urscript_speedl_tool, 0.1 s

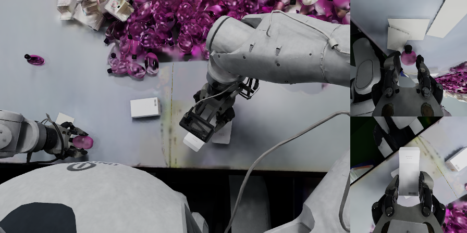R -80 770 69, -32 77 -55, -82 6 56, 51. L -450 831 26, 29 96 -6, 16 1 99, 37. Camera 854, -20 97 11, 98 21 0

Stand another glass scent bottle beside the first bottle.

speedl(in_tool([-0.081, -0.108, -0.043, 0.22, 0.10, -0.31]), a=5) # right
rq_move(154) # right
speedl(in_tool([-0.016, 0.014, -0.092, -0.14, 0.36, 0.33]), a=5) # left
rq_move(190) # left
